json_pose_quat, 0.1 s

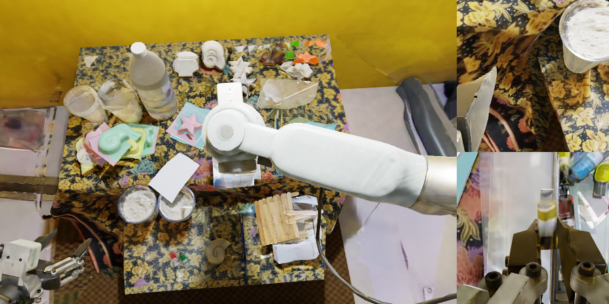R 579 10 175, 34 -2 -94, 1 -100 2, 11. L 370 350 236, 65 -18 -74, -26 -96 0, 74. Camera 294 35 858, 36 -2 -93, -7 -100 0
{"right": {"position": [0.579, 0.010, 0.175], "rotation": [0.011, 0.985, 0.006, 0.173], "gripper": 0.011}, "left": {"position": [0.370, 0.350, 0.236], "rotation": [0.047, 0.925, -0.124, 0.357], "gripper": 0.074}}

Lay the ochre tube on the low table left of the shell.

{"right": {"position": [0.512, 0.041, 0.173], "rotation": [0.003, 0.985, 0.048, 0.164], "gripper": 0.000}}
